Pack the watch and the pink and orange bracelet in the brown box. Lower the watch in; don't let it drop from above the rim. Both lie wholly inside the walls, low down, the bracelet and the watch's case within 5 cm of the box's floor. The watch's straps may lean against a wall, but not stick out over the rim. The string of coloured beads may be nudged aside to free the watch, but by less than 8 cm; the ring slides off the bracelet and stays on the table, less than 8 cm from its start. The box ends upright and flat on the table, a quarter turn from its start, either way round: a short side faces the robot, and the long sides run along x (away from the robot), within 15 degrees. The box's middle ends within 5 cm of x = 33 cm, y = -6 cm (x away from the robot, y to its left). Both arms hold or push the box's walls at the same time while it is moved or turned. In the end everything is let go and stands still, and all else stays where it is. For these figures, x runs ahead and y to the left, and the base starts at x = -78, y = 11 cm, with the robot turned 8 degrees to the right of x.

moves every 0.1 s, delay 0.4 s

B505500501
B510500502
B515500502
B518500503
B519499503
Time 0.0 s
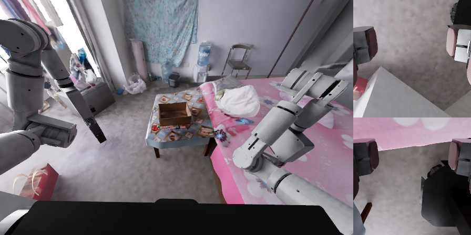C544 R615655319499600498497498400101e572609302 L395627346500600491572493431102e367584320 E500545

B519499502
B520499503
B520499503
B520499503
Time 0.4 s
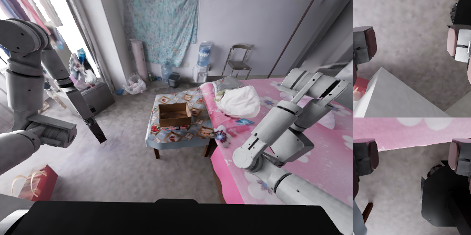C545 R611655318499600498497498400101e568609301 L391627344501600491573493431102e364584318 E500545

B520499504
B519499504
B519499504
B519499504
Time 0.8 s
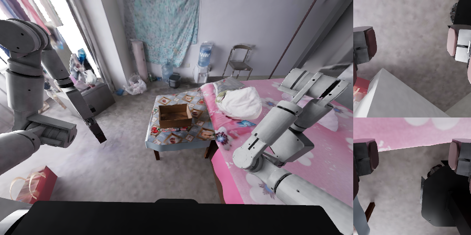C545 R612656320499600498497498400101e570610303 L393628347500600491572493431102e365585320 E500545

B520499503
B520499503
B520499503
B520499503
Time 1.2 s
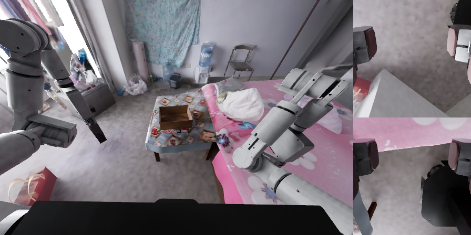C545 R612654321499600498497498400101e570608303 L393626347501600491573493431102e365583320 E500545

B519499504
B519499504
B519499504
B520499503
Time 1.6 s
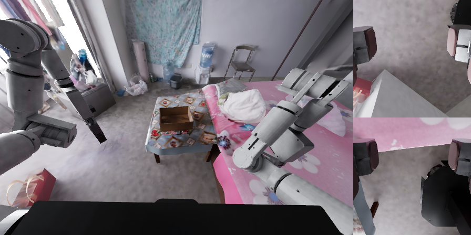C545 R609653318499600498496498400101e567607302 L390625347500600491572493431102e362582321 E500545

B520499503
B520499503
B520499504
B519499504
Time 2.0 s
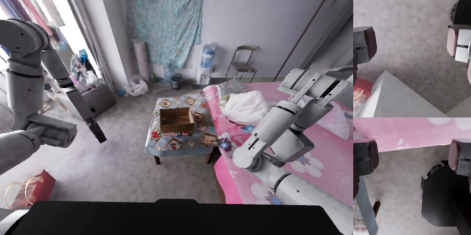C544 R611654323499600498497498400101e568608306 L391626349501600491572493431102e363583323 E500545

B519499504
B519499503
B519499503
B520499503
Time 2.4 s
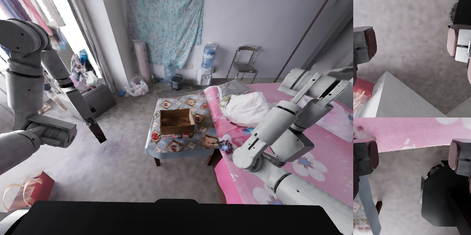C545 R614657321499600498497498400101e571610304 L394628347501600491573493431102e366585321 E500545

B520499503
B520499504
B520500504
B519500504
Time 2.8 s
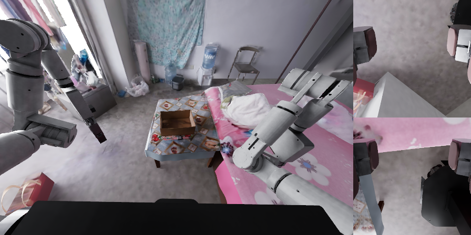C544 R613660321499600498496498400101e570614304 L393632348500600491572493431102e365589322 E500545

B519500504
B519500503
B520500503
B520500503
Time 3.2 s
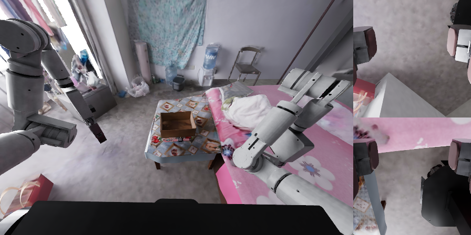C545 R612654317499600498497498400101e569608300 L392626343501600491573493431102e364583316 E500545

B520500504
B520500504
B520501503
B520501503
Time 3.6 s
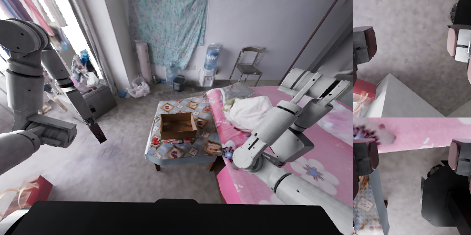C545 R611654319499600498496498400101e568608302 L391626347500600491572493431102e364583321 E500545

B520501503
B519501504
B519500504
B519500504
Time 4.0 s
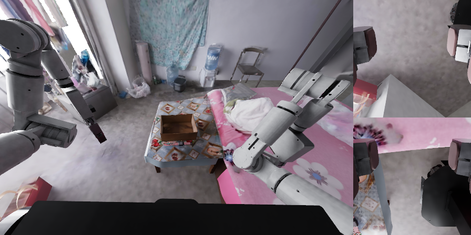C545 R612657316499600498498498400101e569611298 L392629341501600491573493432102e364586314 E500545

B519500503
B520500503
B520501503
B520501504
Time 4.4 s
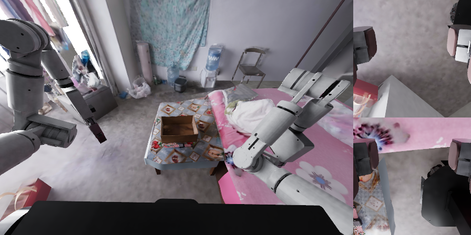C544 R610655320499600498496498400101e567609303 L391627348500600491572493431102e363584322 E500545

B520501504
B520501504
B520500504
B520500503
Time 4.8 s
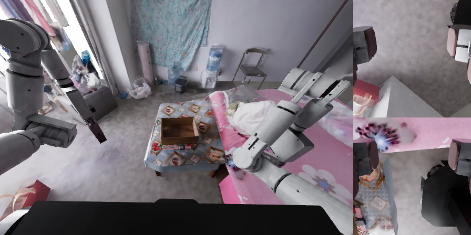C545 R611655321499600498498498400101e569609304 L391627346501600491573493432102e364584319 E500545

B519500503
B519501503
B519501503
B520501503
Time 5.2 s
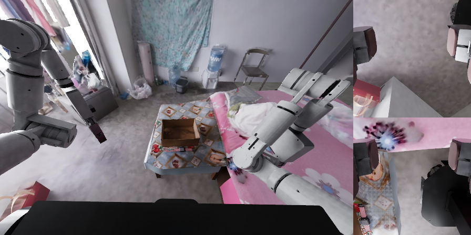C545 R610656319499600498497498400101e568609302 L391627347500600491572493431102e363584320 E500545

B520501504
B520500504
B520500504
B520500504
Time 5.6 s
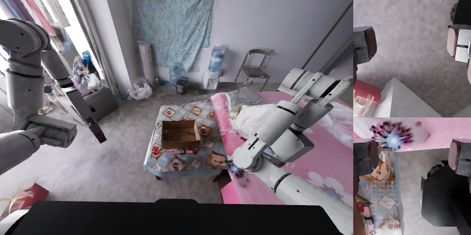C545 R613657317499600498498498400101e571611299 L393628342501600491573493432102e366585315 E500545

B520501503
B520501503
B519501503
B519501504
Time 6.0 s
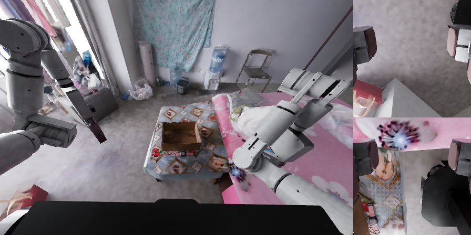C544 R614652320499600498497498400101e571606303 L394624346501600491573493431102e366581319 E500545

B519500504
B520500503
B520500503
B520501504
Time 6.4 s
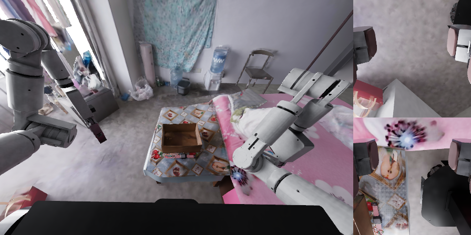C545 R611660319499600498498498400101e568614302 L391631344501600491573493432102e364588317 E500545

B520501504
B520501504
B520500503
B520500503
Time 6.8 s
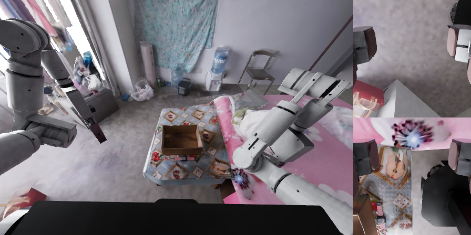C544 R611655319499600498497498400101e568609302 L391626346500600491572493431102e364583320 E500545

B519500503
B519501503
B519501503
B520501504
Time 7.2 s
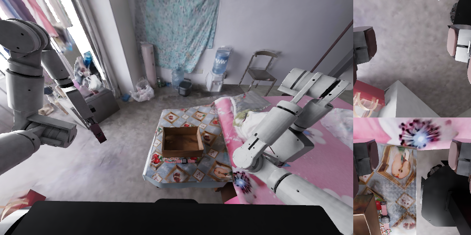C545 R614657318499600498497498400101e572611301 L394629344501600491573493432102e367586318 E500545

B520501504
B520500504
B520500504
B520500503
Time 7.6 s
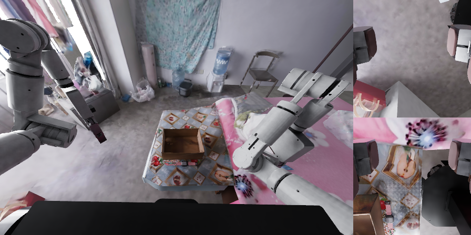C545 R610658319499600498497498400101e567612302 L390630346500600491572493431102e362587320 E500545

B520501503
B520501503
B519501504
B519500504
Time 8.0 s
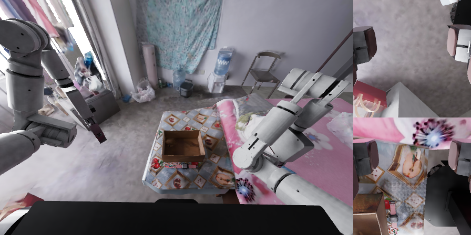C544 R609658317499600498497498400101e566612300 L389630343501600491573493431102e361587316 E500545

B519500504
B520500503
B520501503
B520501503
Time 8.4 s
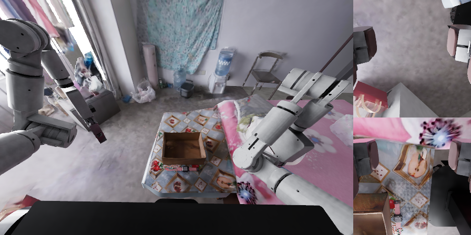C545 R609657319499600498498498400101e567611301 L389629343501600491573493432102e362586316 E500545

B520501504
B520500504
B520500504
B520500504
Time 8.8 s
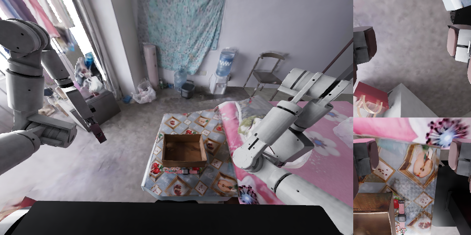C544 R611655316499600498497498400101e569609299 L391627343501600491572493431102e364584316 E500545

B519501503
B514501502
B509501502
B505501501
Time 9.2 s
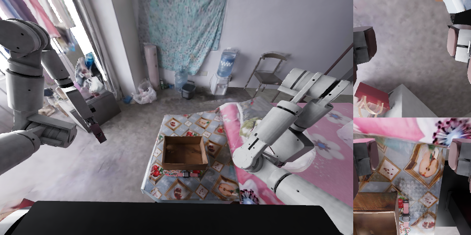C544 R611652320499600498497498400101e568606302 L391624346501600491572493431102e363581320 E500545

hold
hold
hold
hold
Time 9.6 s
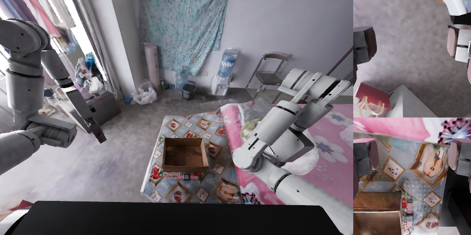C544 R612655320499600498496498400101e569609303 L393627349500600491571493430102e365584323 E500545

R501501503e500499500
R502503513e500498501
R503506527500498500500e499496503
R501510539e499493504
R495515549500498501500e499492505
R485519557501497503500e499490505
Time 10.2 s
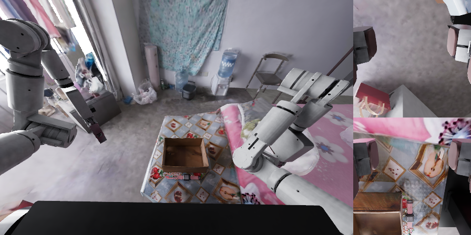C544 R613655321499600498496497400101e569608303 L393627349500600491571493430102e365584323 E500545

R473523562501497505500e498489506
R460527563502497507500e498489506
R446529560501498509500e498489505
R435529554500500511500e499488506
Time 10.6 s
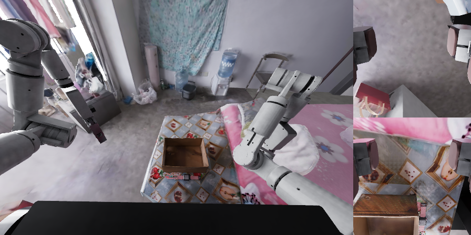C544 R613661340498600498498498400101e569606305 L393627349500600491571493430102e365584323 E500545

R428526545500500512500e498489505
R425522534499501512500e498490504
R428517524498502512500e498491503
R438512515498502510500e499493503
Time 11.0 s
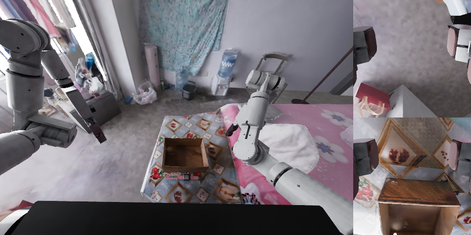C544 R594673368487599501500501400101e569601308 L393627349500600491571493430102e365584323 E500545

R453508509498501508500e499495502
R473504504499501505500e500496502
R490501501e499499500
hold
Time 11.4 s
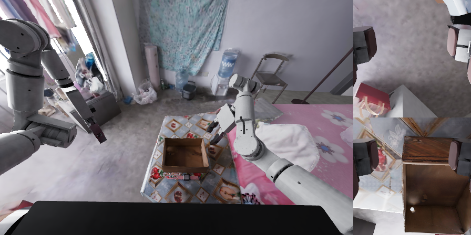C544 R563682383469595501497500400101e568596310 L393627349500600491571493430102e365584323 E500545

hold
hold
hold
L507505501500501499500e503503500
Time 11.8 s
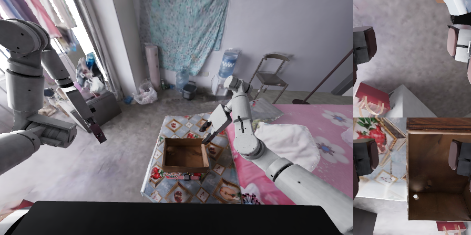C544 R553683385463593500496498400101e568595310 L393627349500600491571493430102e365584323 E500545

L529520506499505498500e512511501
L557538509498510495500e523522502
L582554508498515493500e533532500
L602566504500518492500e541539497
L616573497501521490500e548543492
L627573487503524488500e552544486
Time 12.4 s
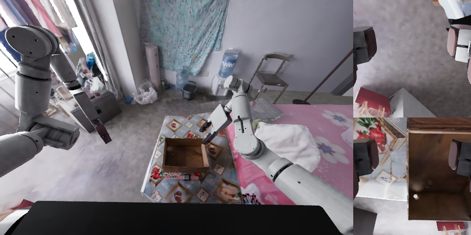C544 R553683385463593500496498400101e568595310 L402632351503600490567491427102e369587323 E500545

L631565478505524487500e552542481
L630554469506524486500e551537478
L621539465507522486500e547531476
L603525465507519487500e540525477
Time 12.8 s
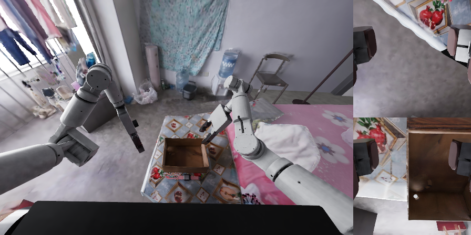C544 R553683385463593500496498400101e568595310 L448660352514598490542485410102e387603321 E500545

L579513469506514490500e529517481
L547506480504508494500e517510489
L517502491501503498500e506504495
L502500498
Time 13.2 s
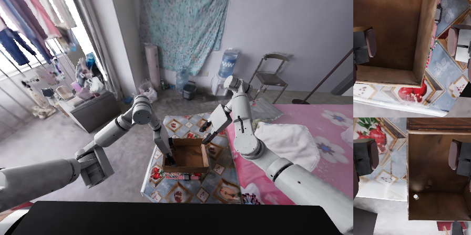C544 R553683385463593500496498400101e568595310 L502680340532594492505490401102e406617312 E500545

hold
hold
hold
R497504502500499500478 L500505502500500500477
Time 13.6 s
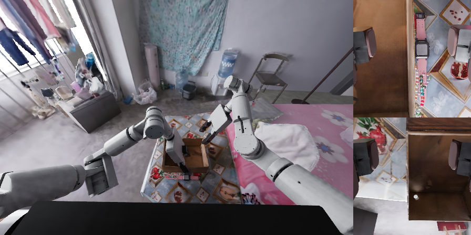C544 R552683385463593500496498400101e568595310 L519683332538592493494495400102e414621307 E500545

R494509505500499499478 L500509505500500499477
R493510505 L500510506
R492509505 L499511506500500500505
R492509506e500490504 L500510505501500500506
R494508504e499489504 L499508504
R494509501499500501475 L502510501500500500474
